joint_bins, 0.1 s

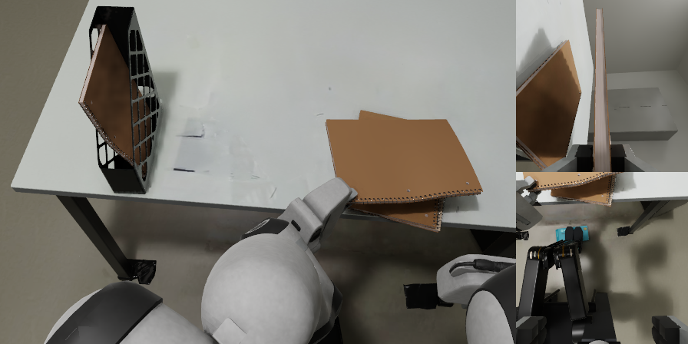R joints -1 -42 0 -150 0 109 44, 333 -256 319, 3 0 -100, 0 -100 0, 77. L joints -58 30 31 -128 -164 114 116, 569 -87 117, 71 -70 -5, 1 -7 100, 12. Camera 137 26 887, 52 7 -85, 14 -99 0

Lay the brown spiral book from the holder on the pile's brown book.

128 128 128 128 128 128 128 253 130 127 126 128 129 128 128 0
